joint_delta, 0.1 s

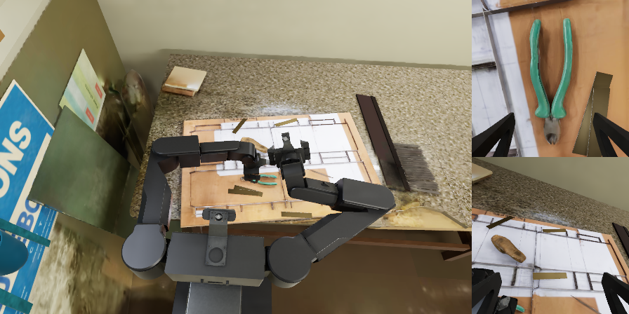R joints -90 55 83 -138 -36 -65 82, 423 -225 293, 93 -1 -38, 10 -95 28, 100. L joints 86 -5 -94 82 85 -13 -70, 418 -122 76, 0 -25 -97, -100 1 -1, 78. Camera -184 -46 1088, 56 1 -83, 5 -100 2

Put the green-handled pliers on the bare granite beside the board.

R500500500500500500500499 L505519484471507481501501
